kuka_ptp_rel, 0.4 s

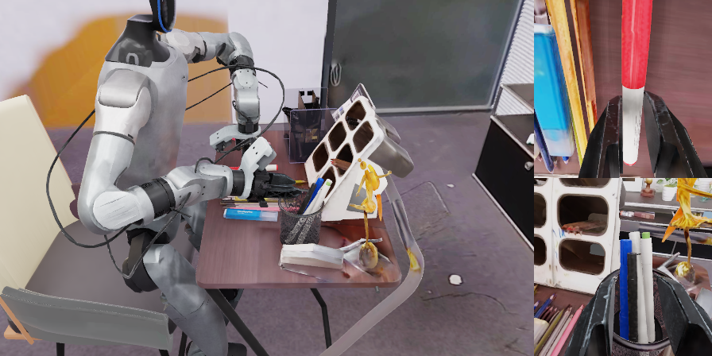R joints -2 -52 32 -37 45 11 -28, 287 -103 132, 90 34 -27, 35 -93 0, 31. L joints -62 66 -86 -32 29 -4 -71, 173 120 25, -1 1 -100, -21 98 1, 12. Camera 295 -835 654, -7 82 -57, 100 8 -1

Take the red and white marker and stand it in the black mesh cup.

R: PTP_REL {A1 10.32, A2 -0.46, A3 0.95, A4 6.12, A5 -15.41, A6 -20.86, A7 12.56}
R: GRIP(31.5)
L: PTP_REL {A1 -2.92, A2 2.38, A3 6.36, A4 11.86, A5 -18.26, A6 -13.72, A7 6.83}
L: GRIP(0.0)
